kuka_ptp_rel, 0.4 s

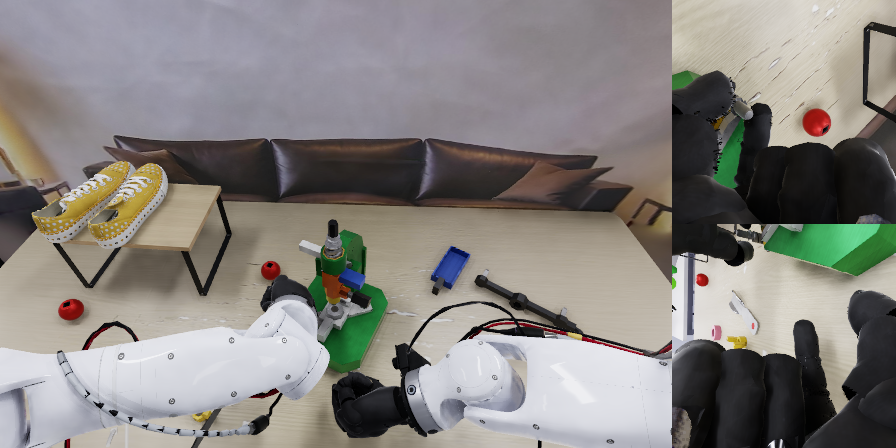R joints -33 -39 -14 -103 -139 -1 -26, 342 -32 60, 68 21 -70, 30 -95 0, 29, tips -44 -127 196, -23 -160 196, -42 -128 96, -29 -131 86, -8 -124 83. L joints 43 -63 -3 -94 80 41 -60, 456 94 60, -3 17 -98, 99 14 0, 21, tips -12 140 197, -9 163 184, -28 133 93, -16 135 89, 2 128 78. Camera 83 -17 686, 72 1 -69, 1 -100 -1

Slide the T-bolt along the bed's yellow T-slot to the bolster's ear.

R: GRIP(31.9)
L: PTP_REL {A1 0.11, A2 -0.01, A3 -0.09, A4 0.04, A5 0.04, A6 -0.11, A7 0.07}
L: GRIP(0.0)
L: SET_thumb({thumb_x 7.4, thumb_y 8.5, thumb_z -4.9})
L: SET_index({index_x 3.4, index_y -8.3, index_z -5.7})
